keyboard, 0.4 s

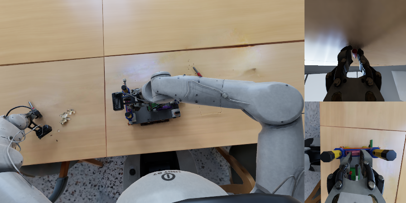R -112 725 144, -62 78 -7, -15 -2 99, 23. L -662 894 111, -24 92 32, -79 1 -61, 14. Camera 909, 0 98 21, 100 0 0

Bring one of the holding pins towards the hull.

R> a1 r1 w3 x23 L> x14
